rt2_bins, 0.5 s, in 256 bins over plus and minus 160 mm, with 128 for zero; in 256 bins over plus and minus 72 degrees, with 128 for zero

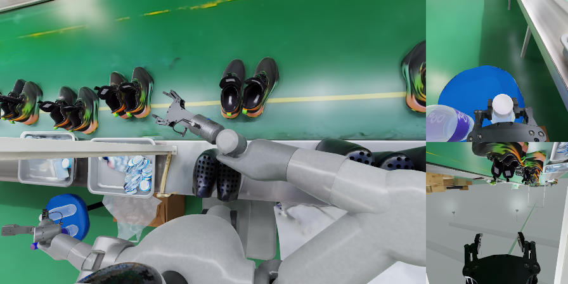R 437 126 306, 43 88 -19, -90 44 -1, 70. L -62 908 65, -2 84 -54, 100 2 0, 36. Camera 306 -193 876, 4 26 -96, 3 -96 -26

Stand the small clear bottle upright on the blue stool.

0 128 128 128 128 128 128 0 128 129 128 128 128 128 2
